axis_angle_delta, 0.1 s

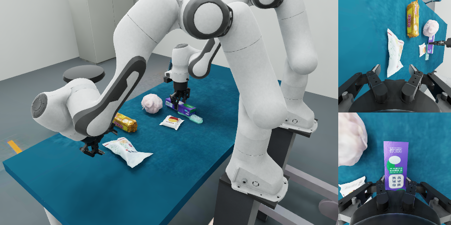R 480 4 34, 0 -1 -100, -13 -99 1, 46. L 435 532 129, 4 -62 -78, -7 -78 62, 76. Camera -198 980 712, 52 -68 -52, -79 -61 0

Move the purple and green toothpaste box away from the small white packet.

right position: 0.1 0.1 3.2; rotation: 0.26 0.14 0.96 0.1; gripper: 0.6
left position: 0.0 0.0 0.0; rotation: 0.89 -0.46 -0.09 0.1
